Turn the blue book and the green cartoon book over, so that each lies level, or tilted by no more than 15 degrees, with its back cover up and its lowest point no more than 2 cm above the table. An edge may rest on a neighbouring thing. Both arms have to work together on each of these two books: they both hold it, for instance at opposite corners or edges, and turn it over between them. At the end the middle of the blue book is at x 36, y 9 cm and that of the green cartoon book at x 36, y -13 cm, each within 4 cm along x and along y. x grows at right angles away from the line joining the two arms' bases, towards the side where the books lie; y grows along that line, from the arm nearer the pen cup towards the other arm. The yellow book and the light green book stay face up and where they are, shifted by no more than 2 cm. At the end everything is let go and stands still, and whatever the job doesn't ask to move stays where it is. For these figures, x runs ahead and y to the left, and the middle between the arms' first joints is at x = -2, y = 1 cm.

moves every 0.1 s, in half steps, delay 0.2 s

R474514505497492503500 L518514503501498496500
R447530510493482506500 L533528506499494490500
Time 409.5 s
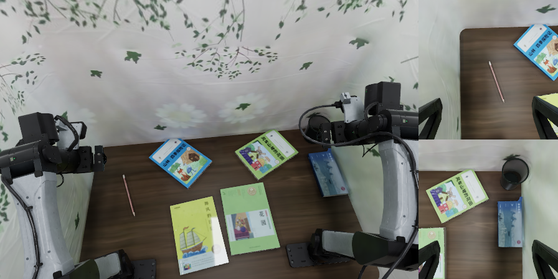C558 R590659350494588548599501510098 L410660334496589545600501508098

R431540513491478507500 L543534507501492487500
R425542514492476508494 L547530506505488486495
R421542515491476511494 L549526503506486486495
R423540513491478511500 L547526504504486484500
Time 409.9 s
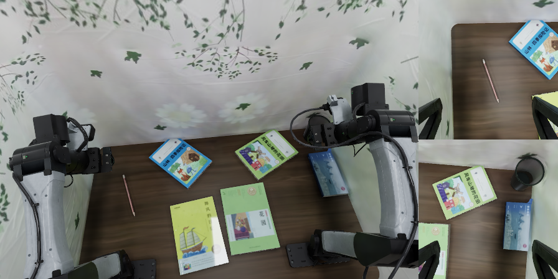C558 R583663351489589544598502520097 L415666335499590543600497508097

R419540514489478513500 L547526504504484484500
R416540513489476513500 L547530506503484482500
R418538512491476513500 L547528504503484482500
R418540510489476513495 L547526506503484482494
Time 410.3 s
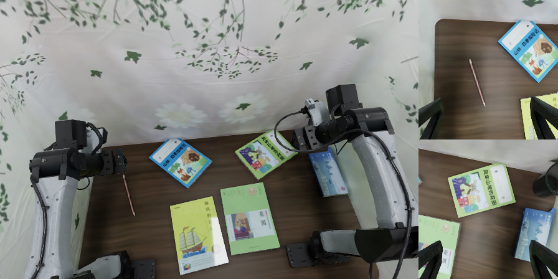C558 R571670354481591538594506533093 L423672336504590544599490511094

R416540511489476513495 L549528505503484482494
R418538510489476511500 L547526506502484485500
R415540509487476512500 L547528504502482485500
R415540509489476513500 L547528506504482484500
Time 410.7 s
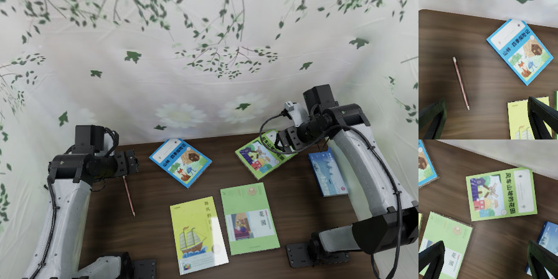C558 R559676356472591530588512546088 L432678338509589544597482515089

R416536511489476513500 L545528504502484483500
R417536508489474513494 L545526504502484483494
R413536509489472513494 L547528506502484483494
R414528511493472512500 L545530506502484483500
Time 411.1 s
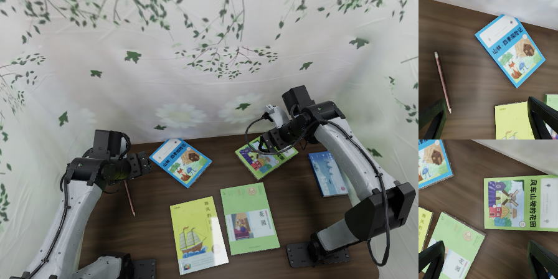C558 R547683358466592520582518555087 L440684339513589544595476520087

R411522514494470514500 L545532504502484483500
R409518517496470516500 L545532506502484483500
R412518518497470518500 L545532504500484485500
R411522516496470516495 L543534505500484484495
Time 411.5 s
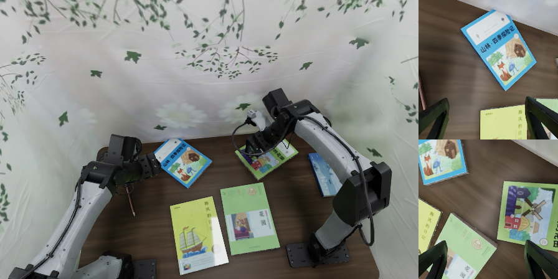C558 R535691359461592508573526563082 L448690340518587546592468524083

R409522517496468516495 L543538507498484484495
R411520514496468516500 L541542505496484485500
R411524514497468518500 L543544507496484485500
R410526512495468518500 L543544507496484485500
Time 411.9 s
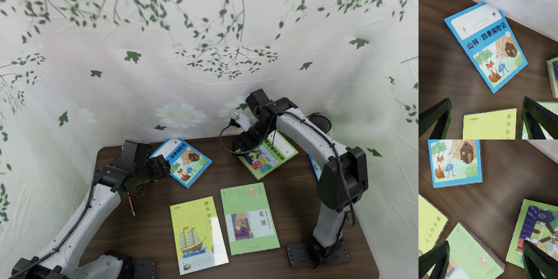C558 R523698362457590498563532571078 L456695342523585548587460528079

R412526512494470516500 L541544505496486486500
R413530509492468517494 L540546503496486486494
R417530506492468517494 L538548504498486486494
R421530507494470516500 L534546503496486486500
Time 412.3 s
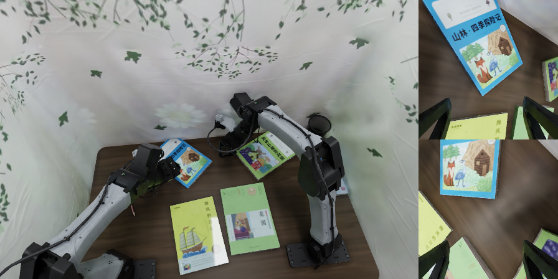C558 R511705365453588488551538577076 L463702343527583549583454532077

R440518502496476516500 L521534501495488491500
R451516501497480513500 L515530500496488493500
R459514501497482513500 L513526503500490492500
R461516502497482513500 L511528501498492492500
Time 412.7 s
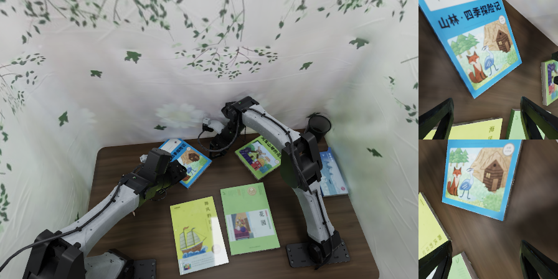C558 R502711367452585479540543581072 L468708344530582550578449536073

R464520497497484511500 L508528498496494495500
R468516496497486511500 L508522500498494494500
R470510496497486511500 L510518499499496496500
R470506496496488509500 L508516498499496496500
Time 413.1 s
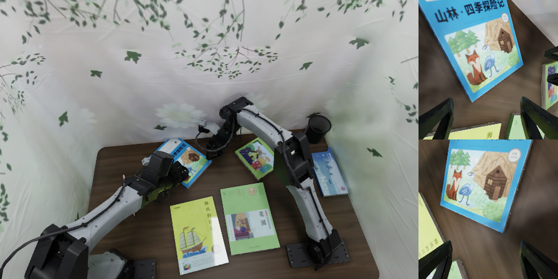C558 R498715368451584475534545582072 L470712344531581551575447539073

R470508498498488509500 L508516498
R472510497498488509500 L508516500499496496500
R476508494498490509500 L506514500
R478502496498492509500 L504510499
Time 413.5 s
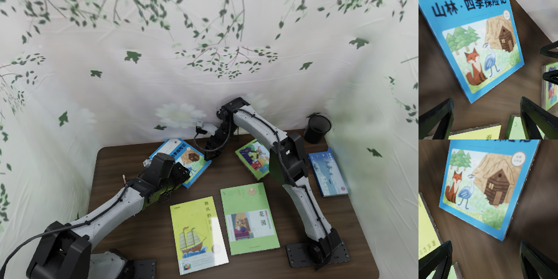C558 R496718368451583472530547583072 L471714344532580551574446540073

R482498495498494509500 L504506499
R482496495498494509500 L504504499
R484496494498496507500 L504504499
R484498494500496506500 L504504499
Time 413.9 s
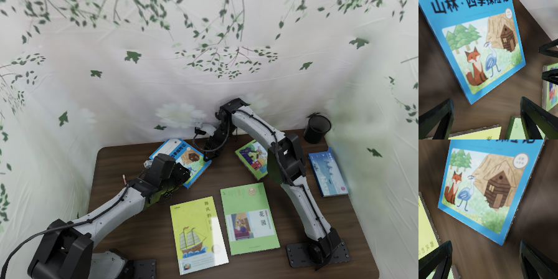C558 R495719368451582470529547583072 L471715344532580551573445540073

R486498495499496504500 L502504499
R491500496
R496500499
hold
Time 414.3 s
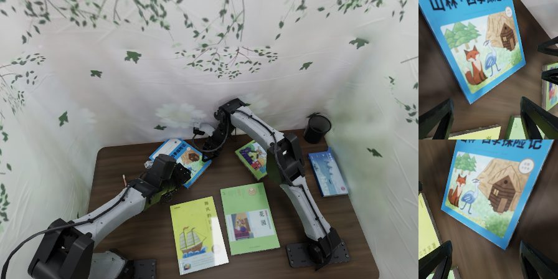C558 R494718368450581469526548584072 L472715344532580551573445541073

hold
hold
R506514498 L503524503
R509528495 L507548504
R510540491 L504560499
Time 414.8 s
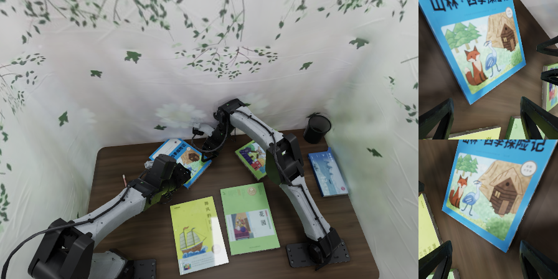C558 R493718368449580469525548584072 L472715345532579552573444541073

R509534493 L498554494
R503518495 L500534500
R500512494 L504526505
R501510489 L505520505
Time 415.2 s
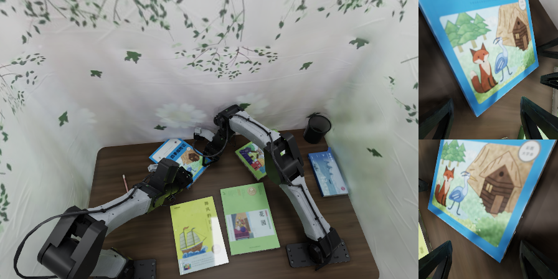C558 R494726367450580468525549583072 L472724345532580551573445541073

R506514486498502494500 L505516503496502501500
R509520481497504490500 L501520498492502502500
R511528478497504488500 L501526496490502503500
R506532467494502485500 L506526498490502503500
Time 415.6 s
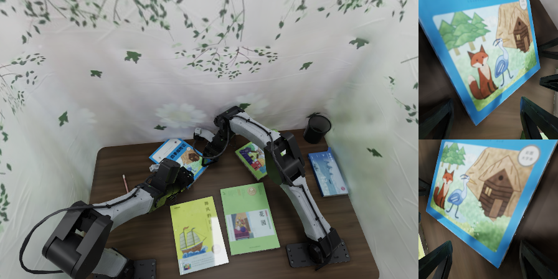C558 R493727367448579469524549584072 L473726346532579552572444540073

R501538458489500484500 L510528499488502503500
R490530447487498489500 L516516506492504500500
R481524439485496492500 L521506509495504497500
R484524442483496492500 L519506507497504497500
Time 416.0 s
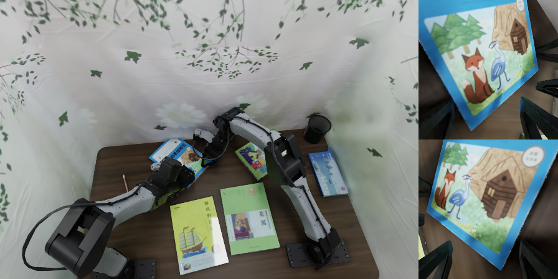C558 R492727366447579469523548585072 L474726348532579553572444540072

R465504425482492501500 L531482523504506493500
R446484409478486512500 L544456540513508486500
R446486409478486512500 L544458538513508486500
R448486410478486510500 L543460536511508487500
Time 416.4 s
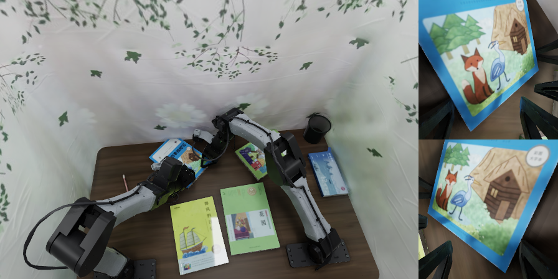C558 R492727366447580470524548584072 L475726348532579553572444540072

R448486410478486510500 L543460536511508489500
R448486410478486510500 L543460536511510489500
R448486410478486512500 L543460536511510487500
R448486410478486512500 L543460536511510487500
R448486410478486510500 L543460536511510487500
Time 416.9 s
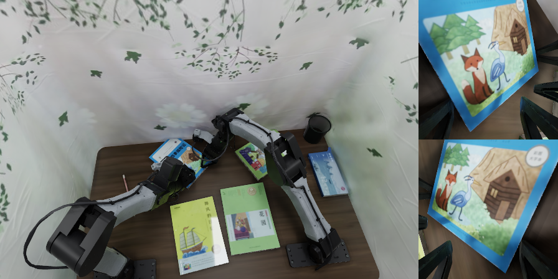C558 R492727366447580470524548584072 L475726348531579553572444540073

R448486410478486510500 L543460536511510487500
R448486410478486510500 L543460536511510487500
R447466419481484514500 L544432540517510485500
R446448430482484517500 L544404546521512484500
R444430439485486521500 L545378550526512480500
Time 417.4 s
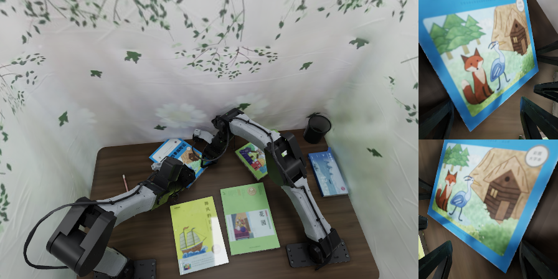C558 R492727366447580470525548584072 L475726348531579553572444541073

R436414455491486527500 L547350558533514478500
R437400453490484530500 L544338556535514476500
R442388446488482532500 L542334555535516476500
R444398426486484533500 L538336539535522478500
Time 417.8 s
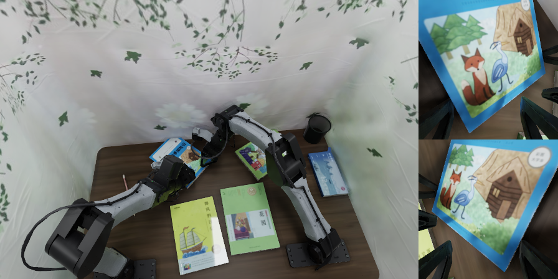C558 R492721365449580469525548584072 L475723348531580551573446541073

R446406409484486533500 L536334525535528478500
R459398387484496531500 L532340497532538479500
R467376372486504533500 L532352475528548482500
R472364358491512536500 L538362458534556487500
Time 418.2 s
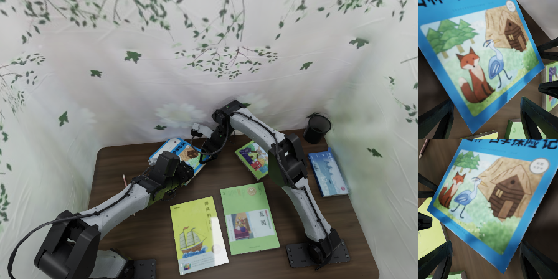C558 R491716363446578469523549584072 L474714346533580551575445537073

R475366355492518539500 L544370455539560491500
R481382356492520538500 L542378457546562494500
R485402353490520532500 L539390454546562496500
R484414357491520529500 L538396456547564497500
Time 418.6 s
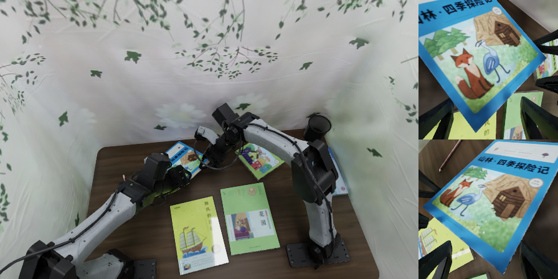C558 R492704353435574484529544585072 L473704337541578548581445520073

R481418362493520529500 L536402457547564497500
R479420379498522530500 L539400462548566495500
R479418392500522531500 L544398463550570493500
R481420408504522528500 L548400470550570493500
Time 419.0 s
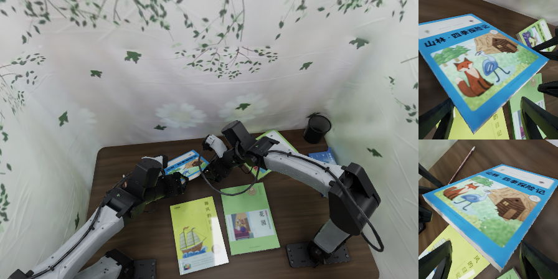C558 R494697341428569504543540581072 L471696331545573551587450495073

R480420420507522527500 L555402474549574491500
R480416450516520527500 L559410488547574491500
R479412477520520528500 L564410499547572489500
R476420519525516524500 L568402527553568488500
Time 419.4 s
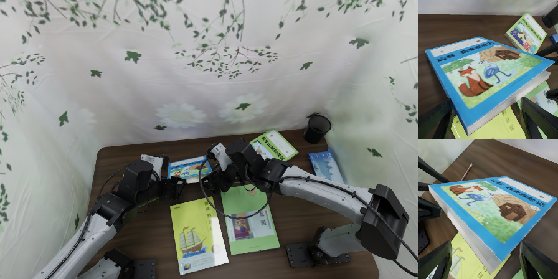C558 R495690333427564524556536575072 L470690330549568554587460471073

R476436548526510520500 L568394550558564484500
R474454528516500514500 L561394535549554482500
R471466500508490512500 L556398507536546482500
R469470479503484512500 L556402485528542480500
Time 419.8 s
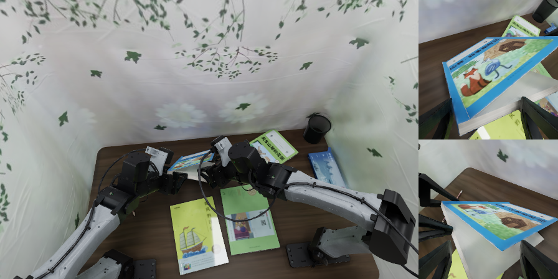C558 R495682340428554545565529570072 L471690338555562556582471452073

R471474477501484510500 L554402485523538479500
R472478474501484510500 L554404485521536478500
R473478476499484511500 L554406485521534478500
R486480487500492506500 L536432486514524484500
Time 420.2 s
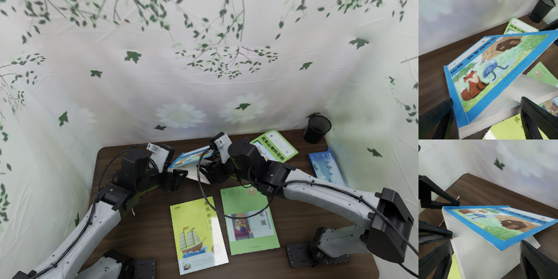C558 R493681341427552545564528571072 L473687340559559556579474444073

R499482502 L515466488508512492500
R502486508503504503500 L504482493505506496500
R505490509502506501500 L505486495503504497500
R505492509502506501500 L505488495
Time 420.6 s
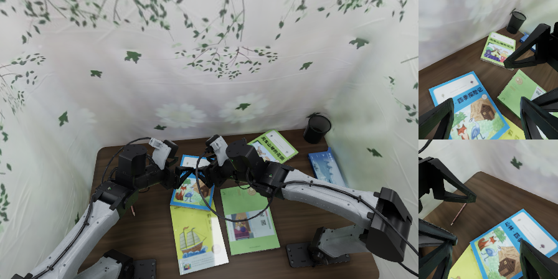C558 R490679338422550539558531575072 L478678339568551553571473435072

R505492509502506501500 L505488495
R504494507 L505490495
R504496507 L505492495
R506496507 L505494495
